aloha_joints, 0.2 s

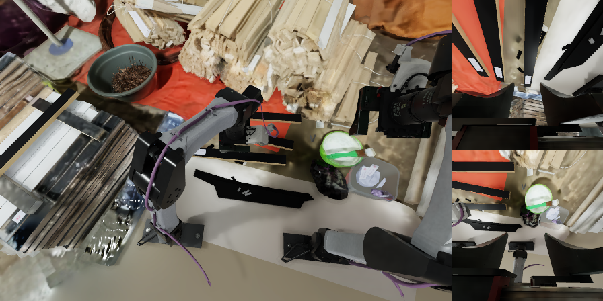R joints -11 87 111 -88 -5 -10, 276 -288 316, 45 -1 -89, -1 -100 0, 87. L joints -32 110 91 -69 -3 55, 316 87 115, 6 2 -100, -100 -5 -6, 59. Camera 8 20 749, 40 9 -91, 10 -99 -5
[-0.556, 1.920, 1.592, -1.207, -0.053, 0.964, 0.68, -0.200, 1.519, 1.941, -1.537, -0.087, -0.171, 1.00]

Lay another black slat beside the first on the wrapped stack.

[-0.599, 2.014, 1.544, -1.125, -0.014, 0.993, 0.69, -0.200, 1.519, 1.941, -1.537, -0.087, -0.171, 1.00]
